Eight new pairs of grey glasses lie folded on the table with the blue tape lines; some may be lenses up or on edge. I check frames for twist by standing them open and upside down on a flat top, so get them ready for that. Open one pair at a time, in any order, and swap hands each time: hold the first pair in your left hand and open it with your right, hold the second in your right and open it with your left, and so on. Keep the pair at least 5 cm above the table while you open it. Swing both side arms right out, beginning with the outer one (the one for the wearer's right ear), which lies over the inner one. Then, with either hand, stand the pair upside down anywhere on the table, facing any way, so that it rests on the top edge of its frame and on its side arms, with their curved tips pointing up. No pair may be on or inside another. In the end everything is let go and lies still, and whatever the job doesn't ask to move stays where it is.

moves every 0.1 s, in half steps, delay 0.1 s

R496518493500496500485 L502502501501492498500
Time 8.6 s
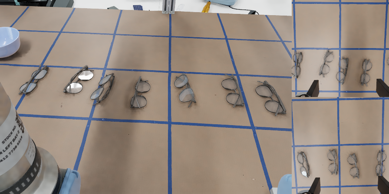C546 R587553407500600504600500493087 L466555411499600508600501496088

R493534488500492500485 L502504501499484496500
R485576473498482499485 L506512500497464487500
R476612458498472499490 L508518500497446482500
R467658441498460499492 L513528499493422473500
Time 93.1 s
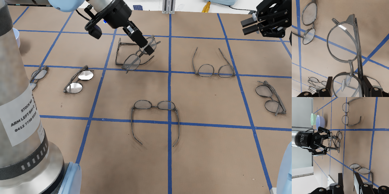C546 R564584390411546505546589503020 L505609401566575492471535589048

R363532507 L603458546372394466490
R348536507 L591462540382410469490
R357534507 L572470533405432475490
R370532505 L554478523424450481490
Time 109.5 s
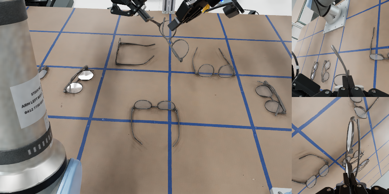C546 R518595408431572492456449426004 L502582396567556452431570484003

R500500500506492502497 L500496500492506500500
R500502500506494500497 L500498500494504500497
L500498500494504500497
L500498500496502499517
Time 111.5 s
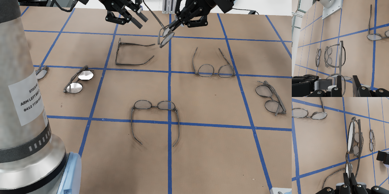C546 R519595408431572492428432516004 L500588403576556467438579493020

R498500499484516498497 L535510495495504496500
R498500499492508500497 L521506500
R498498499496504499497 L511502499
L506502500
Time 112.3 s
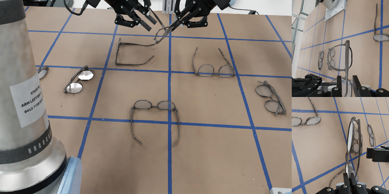C546 R519595408431572492430435530004 L506590402576554464440580493020

L522516489502504501500
L529524485
L534528483
L527524485500502500480
L520518489500502500480
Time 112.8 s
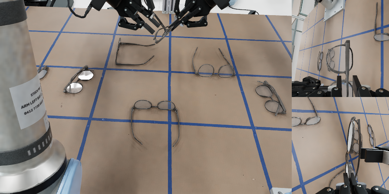C546 R518595408431572492430435529004 L508592401575555464440580494020

L512510493498500499480
L507506496
R500502500496504501497 L500500500502496501490
R500502500494506500497 L493494502508492500500
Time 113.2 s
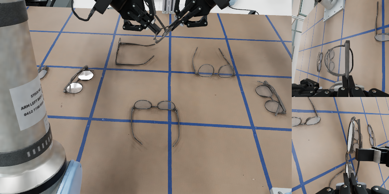C546 R518595408431572492429435529004 L510593400575555463440580494004

R500500500485516500497 L483482510519484499500
R500500500478524498497 L470470517527474499500
R500502500468532497497 L458458524540464499497
R500502500462540495497 L448450529549456497497
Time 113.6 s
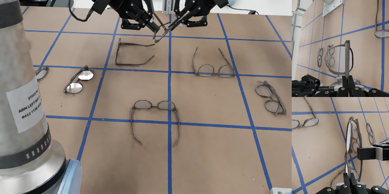C546 R518595408431572492431437536004 L508592401577557471440580496004

R500502500455544496497 L443446534555448497497
R500502500452548495497 L438442537559444496497
R500502500452550495497 L438442535559442496497
R500502500450550494497 L441444533559442496497
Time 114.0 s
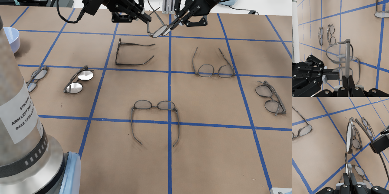C546 R518595408431572492438447558004 L502586405581559500441581501004

R500502500454548495497 L446450529555446495497
R500502500457544496497 L454456524551448496497
R500502500466536497497 L464468517540458497497
R500502500473528499497 L474476511532466497497
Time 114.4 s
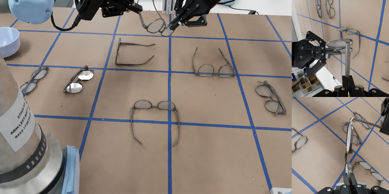C546 R518595408431572492451461578004 L495580409578554532441581507004

R500502500482518499497 L484484506521478498497
R500504500490510499497 L491490502513488497497
R500504500494506500497 L496494501506494500516
R500504500 L498496499502498499516
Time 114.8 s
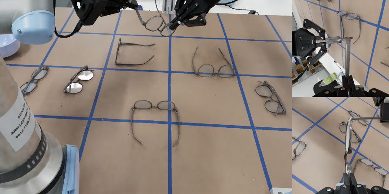C546 R518594408431572492458468585004 L493578410574549546441580509004

R500504500 L490492493500498500516
R500504500 L480488488500498500516
R500504500 L467478478500500500510
R502504501 L454470471
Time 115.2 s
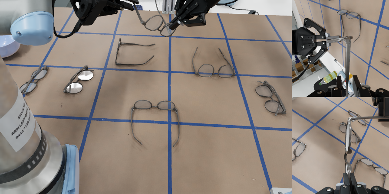C546 R518594408430571492459469586004 L492577410574549547441580509020

R502504499 L453470468
L455470469
L467478476
L478486483
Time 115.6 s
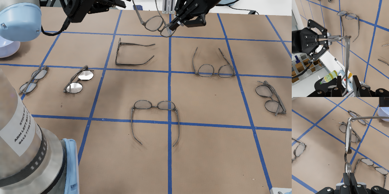C546 R518595408430571492459469586004 L487573407574549547441580509019

L488492490
L493496494
L497500497
hold
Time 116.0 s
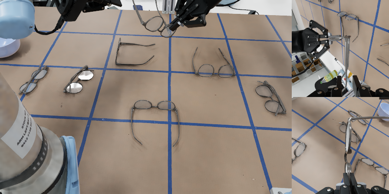C546 R519595408430571492459470586004 L484572405574549547441580509019

hold
hold
R503502497507494498497 L497512503489506503500
R504504493512488495497 L493522509477514506500
R514512481528474489497 L486542521457528513500
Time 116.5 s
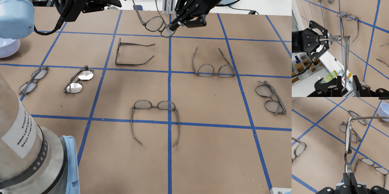C546 R519595408431571492458469585004 L484572405574549546441580509019

R521518471542460485497 L481558530439540518500
R529526456558438477497 L479566531431548518500
R538532446570422472497 L479568529427550517500
R545538436581402465497 L484552520443540511500
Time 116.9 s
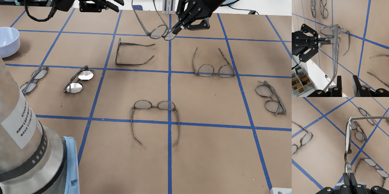C546 R521597405436577494444459572004 L482579409575562523436577500019

R552542427588388460497 L490536512459530507500
R558548421590370455497 L494520507476518504500
R563550416589358450497 L497510503487510503500
R566552413582348444497 L499504502493506502500
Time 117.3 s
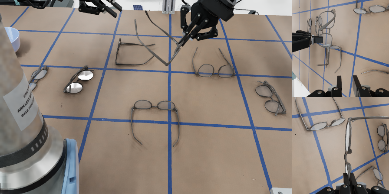C546 R527602396451587498415453523004 L480584411574567500433574494019

R567552411577340441497
R567552411565338437497
R566550413555338437497
R563548416543344437497
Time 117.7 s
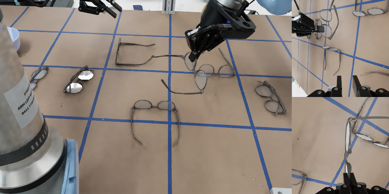C546 R535609386474596504415479453004 L480584411574567497433574493019

R560544421534352437497
R553548430523366442497
R549550437517380447497
R539566449511404455497
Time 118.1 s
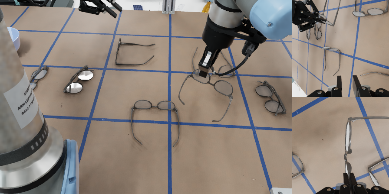C546 R542615376495599510458507410004 L480584411574568497432573493019

R530578459506424464497
R520590472503448476497
R511598482500468484497
R507590490500482492497
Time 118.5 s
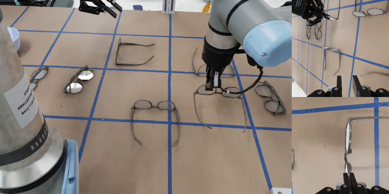C546 R547623371507599514492515401004 L480584411574568497432573493019

R504582495499492496497
R501558496
R501538498
R499522498500500500519
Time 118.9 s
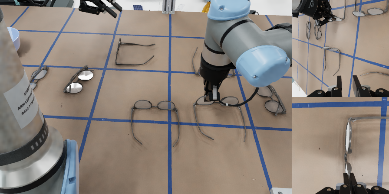C546 R547633370509599514498515401004 L480584411574568497432573493019

R498512499500500500519
R498508499500500500519
R498504499500500500519
R498504499500500500512
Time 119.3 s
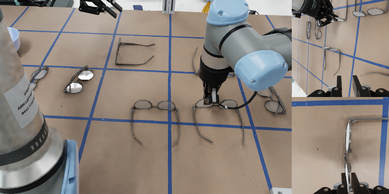C546 R547635370509599515498515401016 L480584411574568497432573493019

R499502498
hold
R499486496
R497470495
R494442490
R493418490500498500500
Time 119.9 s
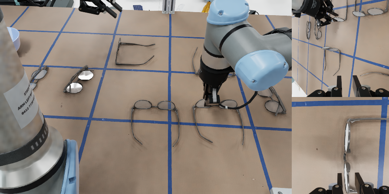C546 R547634370509599514498514401022 L480584411574568497432573493019

R503414490499484498500
R515418490497470497500
R543444495493444494500
R565466499490422493500
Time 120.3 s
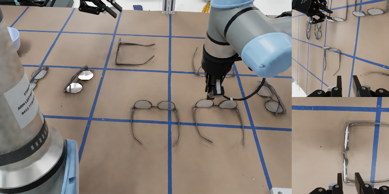C546 R548625368509599514504514401022 L480584411574568497432573493019

R592488505486394492540
R611502504482372489540
R629510507480352488540
R637512507480342490540
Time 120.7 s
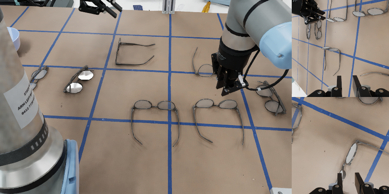C546 R557622369507599512542508410027 L480584411574568497432573493019

R615512505483368493540
R625514506483356493526
R631514508483348495512
R609512506487374496510
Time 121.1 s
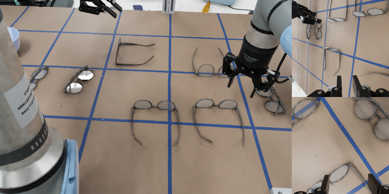C546 R571623370505600508583500445064 L480584411574568497432573493019

R616512508486366498505
R623514507488358499500
R623514507487358501500
R623512507489360501500
